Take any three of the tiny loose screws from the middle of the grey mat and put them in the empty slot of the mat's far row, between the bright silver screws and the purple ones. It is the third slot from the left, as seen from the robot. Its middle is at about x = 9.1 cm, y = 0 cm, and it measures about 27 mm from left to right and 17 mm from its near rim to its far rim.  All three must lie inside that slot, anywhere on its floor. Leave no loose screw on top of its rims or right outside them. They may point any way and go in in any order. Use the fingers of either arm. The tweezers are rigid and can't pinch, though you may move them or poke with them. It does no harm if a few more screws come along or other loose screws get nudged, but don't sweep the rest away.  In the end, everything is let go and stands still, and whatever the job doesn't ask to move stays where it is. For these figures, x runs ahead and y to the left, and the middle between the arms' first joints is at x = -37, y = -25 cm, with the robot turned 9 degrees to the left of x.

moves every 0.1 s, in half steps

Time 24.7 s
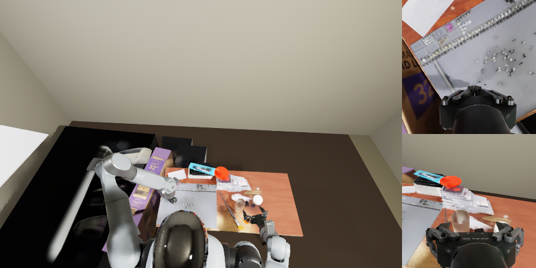C552 R584793335483558580598499522102e568753189 L458831353498600499585501447003e406680343

L501486560504474500500
L500490576502476500500
L499494564502482500500
L499496564502482500500
L499500566500480500500
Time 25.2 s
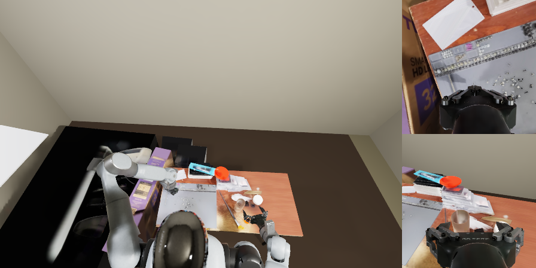C552 R584793335483558580598499522102e568753189 L458829368499600499594501465003e407681343

L498500578502480502500
L498504576502478502500
L500508578502476500500e498542508
L497508562502482500500e488542505
L498514546502478500500
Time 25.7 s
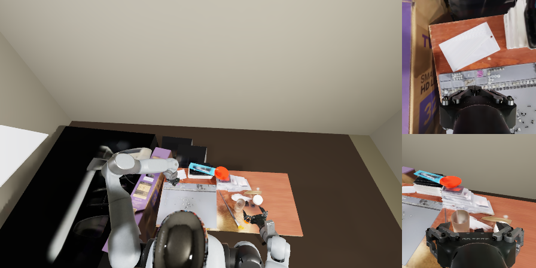C552 R584793335483558580598499522102e568753189 L458830383499600500598501481003e408687345

L500520540500474500500
L497522526500484500500e486546501
L493516514e472546495
L498512502
L500506502
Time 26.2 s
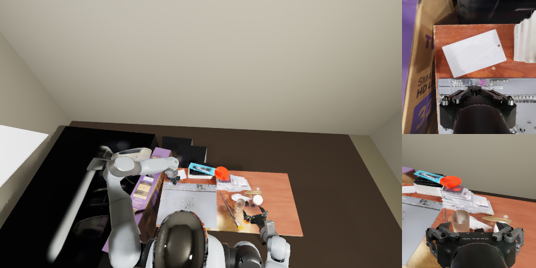C552 R584793335483558580598499522102e568753189 L458834388499600500600501493003e406696345

L498504504500500502514e488516497
L498502500500500502507e488516497
hold
hold
hold
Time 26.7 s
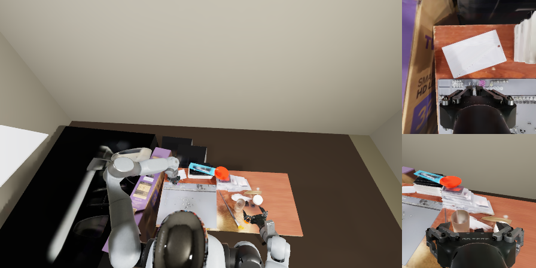C552 R584793335483558580598499522102e568753189 L458834388498600500600502493009e405697345

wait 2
L498492500
L498484500
L509478488500508498505
L515476475500516498505e475504489
L526482451500516500500e473510489
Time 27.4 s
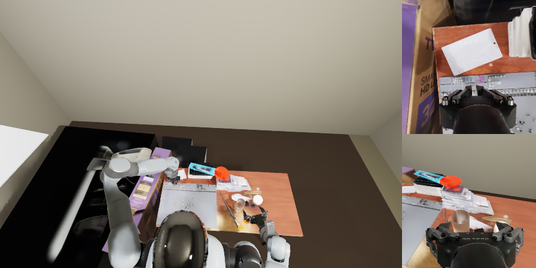C552 R584793335483558580598499522102e568753189 L458830387498600501599502487012e402696344

L535488434498514498500
L533492440498514498500
L525494445500512500500
L529494439500512500500
L534496430498512500500e490516496
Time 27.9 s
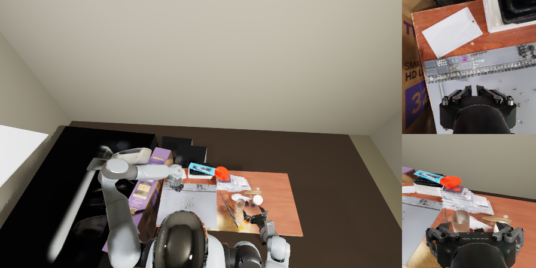C552 R584793335483558580598499522102e568753189 L466828372499600501597502477013e400696343

L522498453498508500500e488520495
L524500451498508498500
L527500445500510500500
L534502430500512500500
L524502451500510500500e498522500
